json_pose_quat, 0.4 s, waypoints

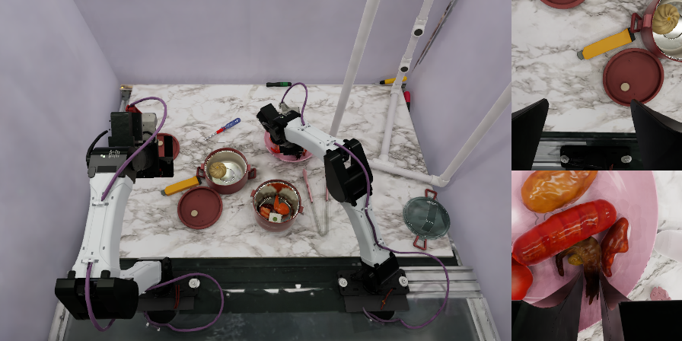R 440 -118 26, 43 -42 -80, -16 -91 39, 18. L 259 310 225, 57 1 -82, 2 -100 0, 86. Camera -169 51 972, 49 -2 -87, -1 -100 1
{"right": {"position": [0.440, -0.118, 0.026], "rotation": [0.213, 0.948, -0.034, 0.233], "gripper": 0.018}, "left": {"position": [0.259, 0.310, 0.225], "rotation": [0.004, -0.955, -0.008, -0.298], "gripper": 0.086}}

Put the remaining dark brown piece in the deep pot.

{"right": {"position": [0.440, -0.108, 0.076], "rotation": [0.217, 0.947, -0.032, 0.236], "gripper": 0.011}, "left": {"position": [0.258, 0.310, 0.225], "rotation": [0.003, -0.955, -0.008, -0.295]}}
